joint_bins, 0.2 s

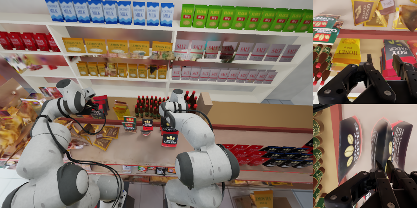R joints 1 -7 6 -130 1 120 -82, 485 -180 272, -4 0 -100, -100 1 4, 12. L joints -2 -23 22 -128 4 119 19, 469 420 414, 26 -1 -97, 0 100 0, 40. Camera -86 -43 1155, 65 0 -76, 3 -100 3

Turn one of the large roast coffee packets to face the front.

128 140 128 117 127 151 129 0 128 128 128 128 128 128 128 117
